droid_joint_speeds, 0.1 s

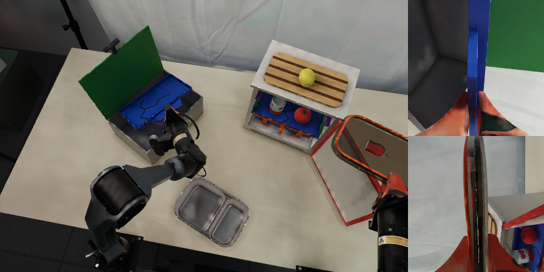R joints 8 31 -43 -20 32 110, 219 -327 375, 96 -18 -22, -22 3 -98, 14. L joints -40 107 -54 -87 -61 -53, 418 217 166, 82 49 -30, 19 26 95, 6. Camera -19 33 970, 42 7 -90, 17 -99 0

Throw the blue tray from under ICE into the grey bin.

[0.00, 0.00, 0.00, 0.00, 0.00, 0.00, 1.00, 0.15, 0.00, 0.01, -0.04, 0.28, 0.00, 1.00]
